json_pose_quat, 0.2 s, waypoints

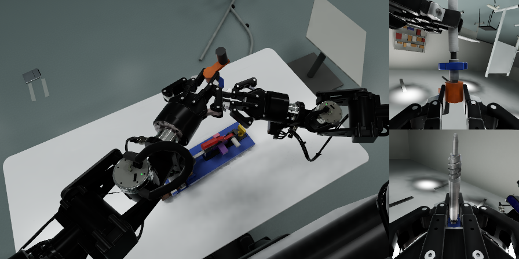R 428 -52 305, 58 81 10, -80 59 -15, 15. L 430 -17 406, 57 -81 -10, 79 58 -19, 27. Camera 136 167 847, 40 -20 -89, -45 -89 0
{"right": {"position": [0.428, -0.052, 0.305], "rotation": [0.683, -0.353, 0.571, 0.287], "gripper": 0.015}, "left": {"position": [0.430, -0.017, 0.406], "rotation": [0.564, 0.277, 0.687, -0.366], "gripper": 0.027}}

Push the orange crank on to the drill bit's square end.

{"right": {"position": [0.427, -0.051, 0.308], "rotation": [0.685, -0.354, 0.567, 0.289], "gripper": 0.000}, "left": {"position": [0.427, -0.017, 0.398], "rotation": [0.557, 0.280, 0.690, -0.368], "gripper": 0.000}}
